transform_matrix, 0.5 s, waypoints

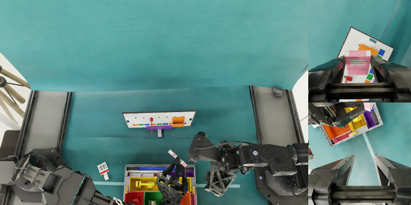R -11 -161 228, -2 24 -97, 91 -39 -11, 32. L 26 -73 170, 92 -38 4, -15 -44 -89, 38. Camera -147 -4 1031, 42 3 -91, 2 -100 -2
right matrix: 0.405 0.914 -0.018 -0.011 0.888 -0.389 0.244 -0.161 0.216 -0.115 -0.970 0.228; gripper: 0.032
left matrix: -0.355 -0.147 0.923 0.026 -0.815 -0.436 -0.383 -0.073 0.458 -0.888 0.035 0.170; gripper: 0.038

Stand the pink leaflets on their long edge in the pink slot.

right matrix: 0.652 0.747 -0.128 0.003 0.756 -0.654 0.031 -0.108 -0.061 -0.117 -0.991 0.242
left matrix: -0.551 -0.045 0.833 -0.020 -0.825 -0.119 -0.552 -0.071 0.124 -0.992 0.029 0.161; gripper: 0.027
